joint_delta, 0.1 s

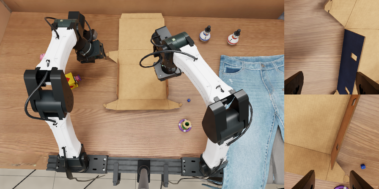R joints 28 111 98 -74 2 8, 341 -79 153, 7 0 -100, 32 -95 2, 36. L joints 2 122 103 -67 19 -7, 427 205 119, 8 -32 -94, 11 -94 33, 56. Camera -8 6 910, 33 1 -94, 3 -100 0

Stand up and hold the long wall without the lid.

R530461451532567442501 L543578557505580546499
